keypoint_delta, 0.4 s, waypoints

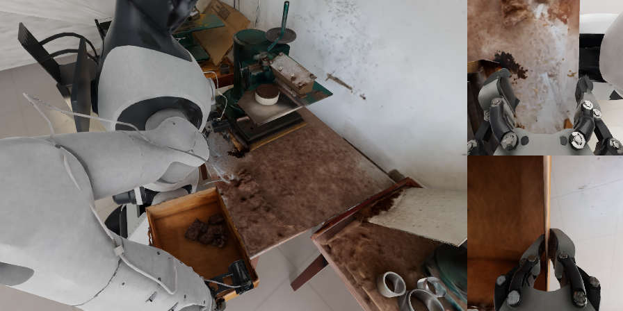R -48 712 84, 21 97 13, 39 4 -92, 5. L -71 743 682, 25 81 -53, -92 3 -40, 88. Camera 822, 0 77 64, 100 0 0

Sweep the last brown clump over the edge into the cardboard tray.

R611477547502500498499500507 L500499499495500498503501502
